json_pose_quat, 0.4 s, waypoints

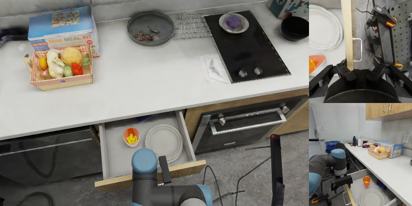R 311 -10 -50, -2 0 -100, -96 28 2, 85. Camera 129 55 891, 45 -24 -86, -47 -88 0
{"arm": {"position": [0.311, -0.010, -0.050], "rotation": [0.006, 0.599, -0.801, -0.006], "gripper": 0.085}}

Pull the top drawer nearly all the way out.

{"arm": {"position": [0.285, -0.003, -0.049], "rotation": [-0.004, 0.598, -0.801, 0.003]}}
